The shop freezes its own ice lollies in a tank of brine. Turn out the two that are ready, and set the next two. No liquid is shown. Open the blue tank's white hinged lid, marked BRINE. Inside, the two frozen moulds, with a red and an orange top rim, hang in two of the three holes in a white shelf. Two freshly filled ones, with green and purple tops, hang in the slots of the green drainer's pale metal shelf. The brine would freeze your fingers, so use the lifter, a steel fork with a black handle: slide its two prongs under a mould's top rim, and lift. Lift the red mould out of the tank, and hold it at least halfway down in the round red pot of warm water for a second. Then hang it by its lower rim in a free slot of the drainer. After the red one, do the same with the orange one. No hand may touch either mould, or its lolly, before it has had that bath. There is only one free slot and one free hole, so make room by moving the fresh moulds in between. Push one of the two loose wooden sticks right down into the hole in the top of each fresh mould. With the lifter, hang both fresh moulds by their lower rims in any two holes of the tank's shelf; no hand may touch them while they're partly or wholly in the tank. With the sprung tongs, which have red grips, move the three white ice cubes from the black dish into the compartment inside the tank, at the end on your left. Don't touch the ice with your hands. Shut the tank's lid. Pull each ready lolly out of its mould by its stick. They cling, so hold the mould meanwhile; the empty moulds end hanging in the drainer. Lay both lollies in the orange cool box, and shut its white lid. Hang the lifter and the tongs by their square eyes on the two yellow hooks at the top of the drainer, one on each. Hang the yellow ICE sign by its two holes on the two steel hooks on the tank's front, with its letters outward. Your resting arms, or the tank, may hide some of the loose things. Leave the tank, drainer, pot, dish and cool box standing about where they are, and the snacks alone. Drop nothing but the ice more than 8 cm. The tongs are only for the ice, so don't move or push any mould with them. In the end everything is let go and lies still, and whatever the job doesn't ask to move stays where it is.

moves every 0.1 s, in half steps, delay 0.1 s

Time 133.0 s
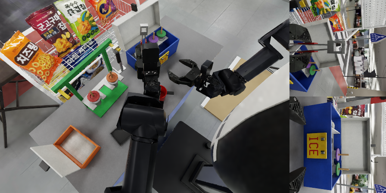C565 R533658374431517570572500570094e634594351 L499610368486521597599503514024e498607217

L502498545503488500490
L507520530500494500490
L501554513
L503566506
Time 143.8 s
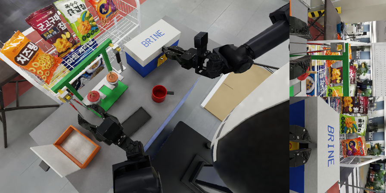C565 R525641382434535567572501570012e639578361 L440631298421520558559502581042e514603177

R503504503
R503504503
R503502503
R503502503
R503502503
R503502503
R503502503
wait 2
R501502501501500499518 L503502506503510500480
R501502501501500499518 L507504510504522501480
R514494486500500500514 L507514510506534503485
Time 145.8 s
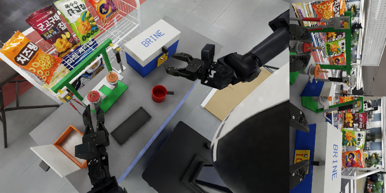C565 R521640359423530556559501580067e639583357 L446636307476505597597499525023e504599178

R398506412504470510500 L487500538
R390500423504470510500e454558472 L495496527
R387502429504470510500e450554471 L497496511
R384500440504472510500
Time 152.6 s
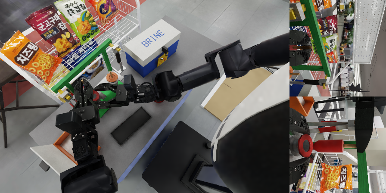C565 R438645318401512502502500600055e582607334 L442614322477505597597500523007e497597181

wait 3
R500504500499500499514 L505494482
R500504500499500499513 L508488462
R500502500500500500511 L506482458494496497494
R497488497499500504506 L506478463489494494494
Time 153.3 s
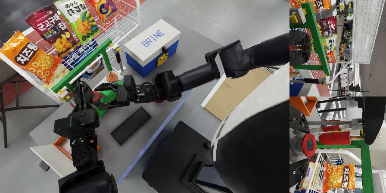C565 R439647319401513502502500600066e582607334 L443612316475507597597499525007e496593176

R497490497 L505478465486494491494
R497492497 L498488463482492487494
R520490497e515496521 L492508452473486481494
R544490496e536496532 L488520439468484478494
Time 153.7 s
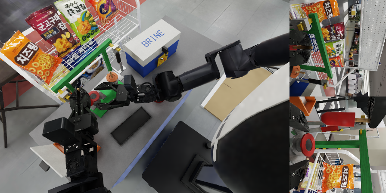C565 R440646319401512503503501600068e585607335 L442611308469524592594492534007e493582168

R561492497 L486536433462484475494
R568490495 L480544433459480475494e479454487
R559482501500506500500 L477544436461480474494e479476504
R545474509500512500500 L473540443464480474494
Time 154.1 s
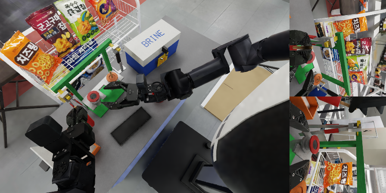C565 R453645320401513505505500600068e594606341 L439622293466557575586486549007e488572165

R542468518499518501500 L458540446464478477494
R546472533500524500500 L458542448462480475494
R554492542500528500500 L453540457464480474494
R557508548499532501500e543516475 L448538464464478474494
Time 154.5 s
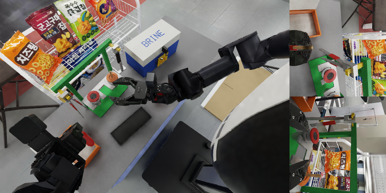C565 R462639327403512522522500598068e602607342 L432635279470583548574488566007e480573175

R559524546499532499500e539518468 L444540471464478474494
R553524543500530500500 L438540476465480473494
R529514533499520501500 L439532486469482477494
R511514528499514499500 L442524495472482480494
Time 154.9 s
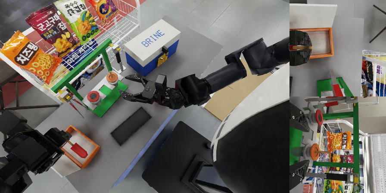C565 R472644335409513540541500591068e607609338 L421645271483597519561496579007e471575195

R487506529500508500500 L458522502480488486494
R471506522 L469520505489492491494
R480500517 L483540503493496496494
R493496510 L491560503e497496523
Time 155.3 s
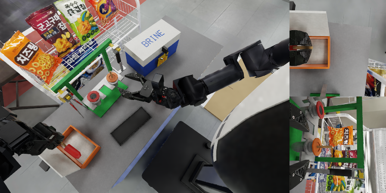C565 R469645339411513543544500590068e605610336 L415652271489599508556500583007e466573210

L499568501e500502511
L497568494
L499552499
L504540499
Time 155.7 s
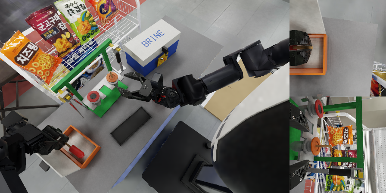C565 R469645339411513543544500590068e605610336 L414665271490599507556500583007e467573213

L501520499
L501508499
hold
hold
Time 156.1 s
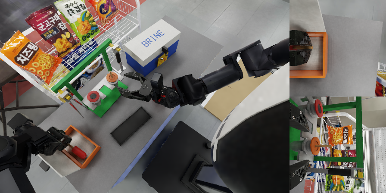C565 R469645340411513543544500590068e605610337 L415667271490599507556500583007e467574214

hold
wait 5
L500500500500500500514
L500500500500500500507
L500500500500500500505
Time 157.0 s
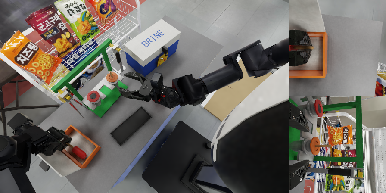C565 R469645340411513543544500590068e605610337 L415667271490599507556500583013e467574215

hold
hold
hold
L500478500
L500454500
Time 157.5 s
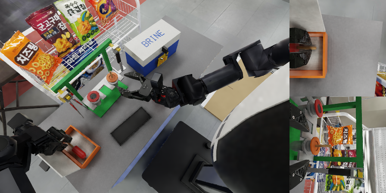C565 R469645340411513543544500590068e605610337 L415666271490599506556500583014e467574214

L499434504
L499426504
L505446511508504503509
L510466519514508506509e501492455
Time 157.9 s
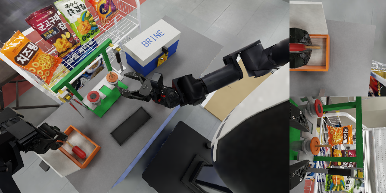C565 R469645340411513543544500590068e605610337 L415653273489599509556499583015e466572209

L531486526521516507507e510502432
L542490535527522513500
L556492541534528515500
L567490546538532516500
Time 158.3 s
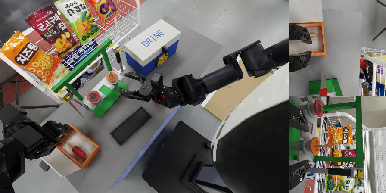C565 R469645340411513543544500590068e605610337 L422649283484593533569487571022e470572195

L573490544539530518500
L579492541539532518500
L579496538538532516500
L579496541538532516500
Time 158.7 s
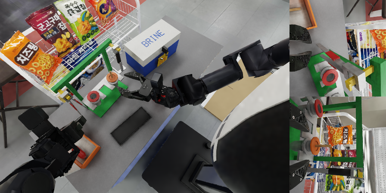C565 R469645340411513543544500590068e605610337 L435644295482574564585479548022e477573180

L577496545538532516500
L577500545538532516500
L570500552538530513500e535550496
L564500558538530513500e535568516
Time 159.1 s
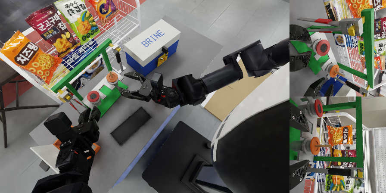C565 R469645340411513543544500590068e605610337 L449640307492549587596481519022e483578175

L546494567541528513500
L537496570539530515500
L524494574539528515500
L511490578539526515500
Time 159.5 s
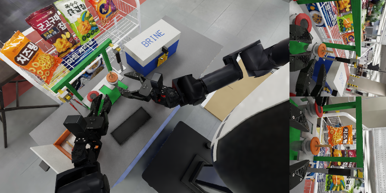C565 R469645340411513543544500590068e605610337 L458637321510520598599491491022e488592186

L505494568528518512500
L498496558518510507500
L499496551510506504500
L503502550
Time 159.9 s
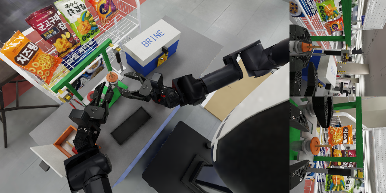C565 R469645340411513543544500590068e605610337 L459636334520506598598500480022e490601202

L502498528
L500498508
Le507506502
Le507506502
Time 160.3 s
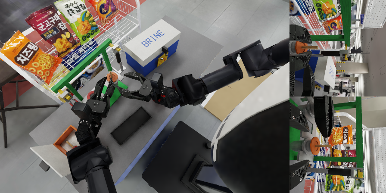C565 R469645340411513543544500590068e605610337 L460636338520506598598500480022e490602207

hold
hold
hold
hold
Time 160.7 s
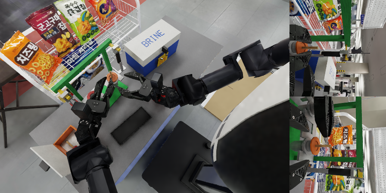C565 R469645340411513543544500590068e605610337 L460636338520505598598500480022e491602207

hold
hold
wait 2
R486502505 L505502520
R471504514 L509502538
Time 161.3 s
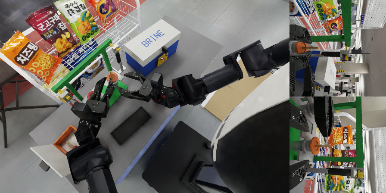C565 R468645340411513543544500590068e603610336 L460636338520506598598500480022e491603209

R463502519 L508500548
R460504522 L505498548
R461504521 L502498528501500501478
R466502519 L500496511501500501478
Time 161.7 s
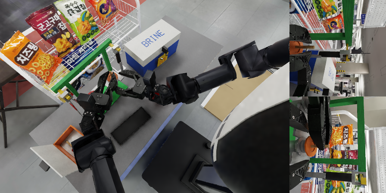C565 R460646344411513543544500590068e598610335 L462636347520505598598500480015e492603215

R481502512500502500460 L496500501500500500485
R494500503500502500460 L499500501500500500494
R499502499500500500460 L499500501500500500494
R500502500500500500460 L499500501500500500494
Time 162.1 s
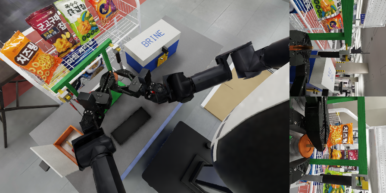C565 R457646345411512544544500590055e595610335 L462636347520505598598500480007e492603216

R500502500500500500460
R501500499500500500460
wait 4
L500488500
L500476500
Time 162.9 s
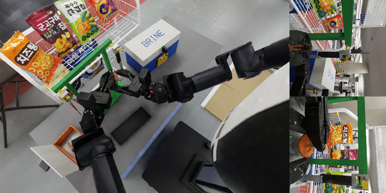C565 R457646345411512544544500590055e595610335 L462636347520506598598500480007e491603215

L499452499
L500434500
L499422499
L500420497
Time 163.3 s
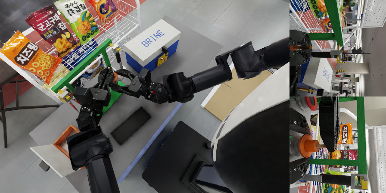C565 R457646345411512544544500590055e595610335 L462626347520506598598499480007e489601210

L500430497
L499438499
L499462499
L499484499e503504497
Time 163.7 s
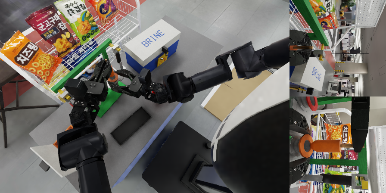C565 R458646345411512544544500590055e595610335 L462615347520505598598500480007e486598206

Le507506499
hold
hold
hold
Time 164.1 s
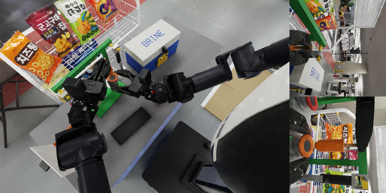C565 R457646345411512544544500590055e595610335 L462614347520505598598500480007e486598205

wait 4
R499500501500500500514 L496492479
R499500501500500500514 L492486460
R500500500500500500512 L482490450493494498494
R500498500500500500506 L480496450487490496494
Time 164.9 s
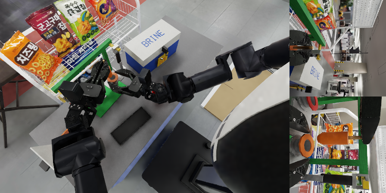C565 R458646345411512544544500590066e595610335 L460613341518507598598499482007e486596199

L473500440478484491494
L467510432468478487494
R520496492 L467514420463474485494
R540494481 L467522415459470484494
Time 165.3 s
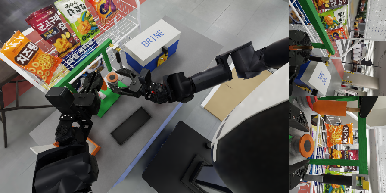C565 R459645345411512544544500590067e597610335 L453615327504527596599487500007e483587185

R559496466 L472530413456470484494e495456452
R566494461 L473532415458472485494e496468470
R568480473500500500526 L470534420459470484494
R568468484500500500526 L466538422459470484494
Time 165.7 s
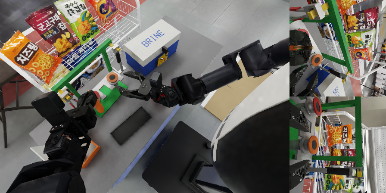C565 R471643340411512545545500589072e608608338 L447624308489558581594479528007e481579178

R576448493499498501520 L463536427459470484494
R586438497499498501509 L456538429459468484494
R572448497 L453538437462470484494
R552460494 L450542440461470482494
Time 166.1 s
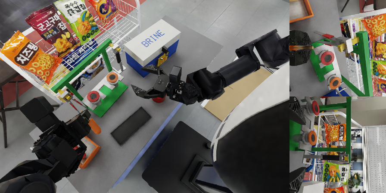C565 R487633340411512544544500590094e620604345 L439634291482582555581481555007e477578183

R527480496 L441542448459470484494
R509494497 L437540455459470484494
L435534468465472484494
L437528475468476484494
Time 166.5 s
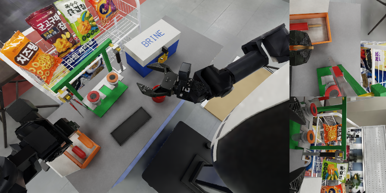C565 R490630339411512544544500590094e624601347 L427644280484596523565492576007e471577197

L451522486476482490494
L463518497485488496494
L482540498492494497494
L489558500
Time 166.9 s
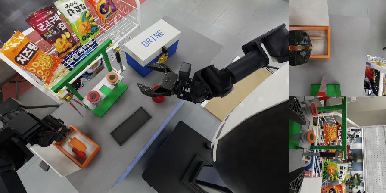C565 R490630339411512544544500590094e624601347 L419651278488599510557499582007e467575210

L499570499e501506516
L503576497e503508514
L502560493
L503540497
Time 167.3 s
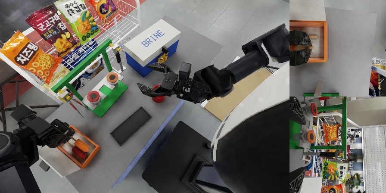C565 R490630339411512544544500590094e624601347 L419664278488599509557499582007e468576213

L503522500
L501508499
hold
hold
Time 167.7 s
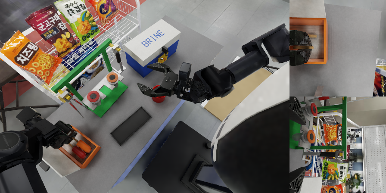C565 R490630339411512544544500590094e624601347 L419667278488599509557499582007e468577214

hold
L500500500499500499514
L500500500499500499507
L499498501500500500505
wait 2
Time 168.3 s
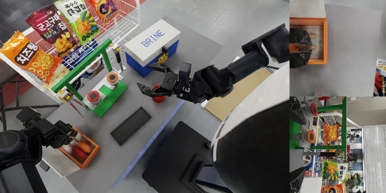C565 R490630339411512544544500590094e624601347 L419667278488599509557499582013e468577214

hold
L500480500
L500458500
L497430503501500501523
L496414501501500501523
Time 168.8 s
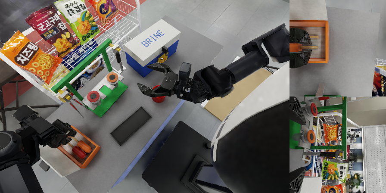C565 R490630339411512544544500590094e624601347 L420660277489599508556500583018e468575212

L499416490506498500517
L499424479508496500507
L502428456516490499500
L507424446523484498500
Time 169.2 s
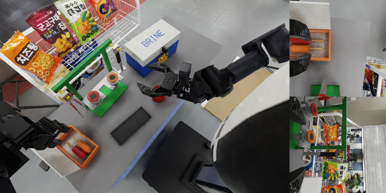C565 R490630339411512544544500590094e624601347 L420642274489598515554493584035e468570200

L505430431533478496500e532456355
L511436431541474496500e549436341
L510452421538472496500
L517466428540474495500
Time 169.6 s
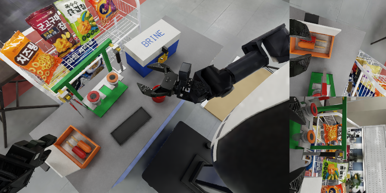C565 R490630339411512544544500590094e624601347 L421627263486589543536464586035e475557174

L517486431535476494500
L516504445516486496500
L519512439517484495500
L518502449537476492500
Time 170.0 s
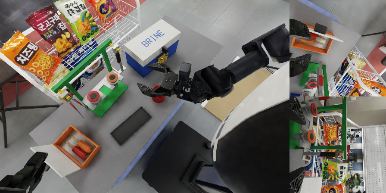C565 R490630339411512544544500590094e624601347 L422622255481576562523442578035e485532160

L513510427537472492500
L515520441540472492500
L511528448540472492500
L513536459541472491500
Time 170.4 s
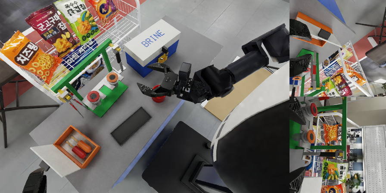C565 R490630339411512544544500590094e624601347 L424623243470555578506420559035e489524158

L509540466543472492500
L509544475544472491500
L506548477543472492500
L507548485543472492500
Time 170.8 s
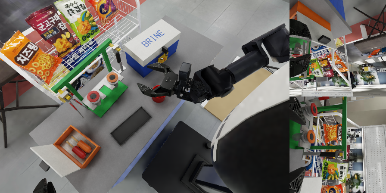C565 R490630339411512544544500590094e624601347 L424629238454528584494404528035e488536157

L507548487544472491500
L506546492543474492500
L506546494541474491500
L504538499534478492500
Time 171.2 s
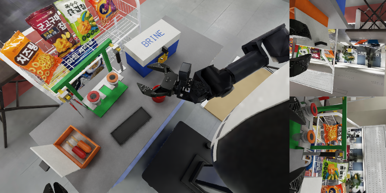C565 R490630339411512544544500590094e624601347 L424636236438503578487401493035e486553159

L501532501526484495500
L486518514517490497500
L476510526509494497500
L468498533
